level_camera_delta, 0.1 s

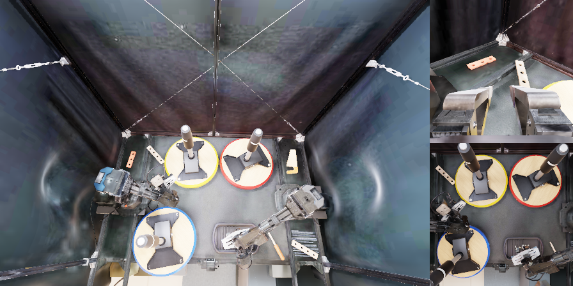R 118 1173 27, -11 99 13, 94 6 34, 19. L -306 1107 327, -59 37 72, 75 -9 66, 19. Camera 1240, 2 90 43, 100 -2 0

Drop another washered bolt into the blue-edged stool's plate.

R489502490503497501499 L500500500500500500499
